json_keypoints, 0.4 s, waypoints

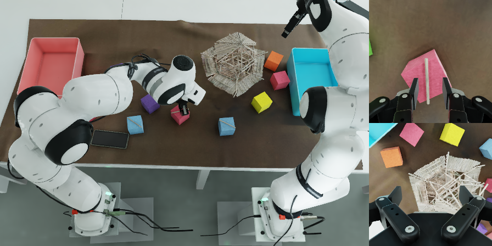R 595 -383 338, -10 22 -97, -79 58 21, 88. L 363 29 94, -1 1 -100, -97 -25 1, 36. Camera -175 9 1197, 39 0 -92, 3 -100 1
{"right": {"points": [607.4, -408.8, 454.4, 637.7, -413.7, 326.6, 553.0, -351.5, 349.3]}, "left": {"points": [364.7, 27.8, 214.2, 336.1, 22.0, 94.4, 390.4, 36.1, 94.0]}}

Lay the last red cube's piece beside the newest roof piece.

{"right": {"points": [607.5, -408.9, 454.5, 637.7, -413.9, 326.6, 553.1, -351.5, 349.4]}, "left": {"points": [372.2, 23.3, 197.5, 345.3, 16.4, 77.5, 398.8, 31.7, 77.5]}}
